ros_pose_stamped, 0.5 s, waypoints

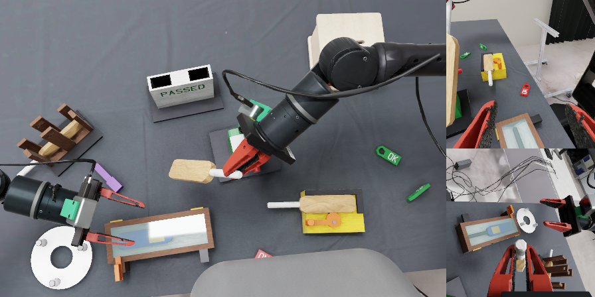R 307 34 310, -46 73 -51, 33 67 67, 12. L 249 214 252, -35 -90 -27, -93 36 1, 56. Camera 211 64 921, 22 -3 -98, -12 -99 0
right_pose: {position: {x: 0.3069, y: 0.0339, z: 0.3104}, orientation: {x: -0.054, y: -0.866, z: -0.403, w: 0.291}}
right_gripper: {position: 0.0117}
left_pose: {position: {x: 0.2495, y: 0.2140, z: 0.2524}, orientation: {x: 0.452, y: -0.655, z: 0.340, w: 0.501}}
left_gripper: {position: 0.0559}

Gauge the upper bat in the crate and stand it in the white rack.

right_pose: {position: {x: 0.4324, y: 0.0634, z: 0.3161}, orientation: {x: -0.326, y: -0.837, z: -0.325, w: 0.295}}
right_gripper: {position: 0.0000}
left_pose: {position: {x: 0.2494, y: 0.2140, z: 0.2524}, orientation: {x: 0.453, y: -0.655, z: 0.340, w: 0.501}}
